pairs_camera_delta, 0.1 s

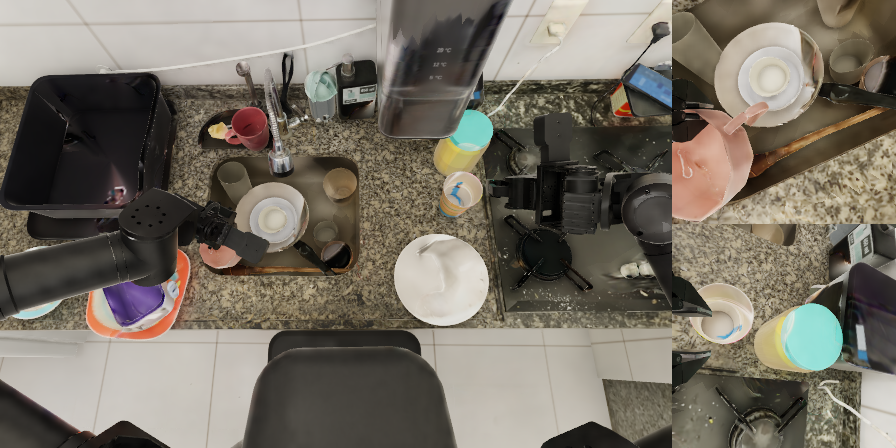R 323 -76 794, -17 -19 97, 98 -10 15, 29. L -238 13 891, 5 11 99, -45 89 -7, 2. Camera 1048, -2 -33 -94

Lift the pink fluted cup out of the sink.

R: position x=+0 y=+0 z=+0 grip=+1 | L: position x=+7 y=+40 z=-22 rotation rx=-2.7 ry=-2.7 rz=+12.0 grip=-2
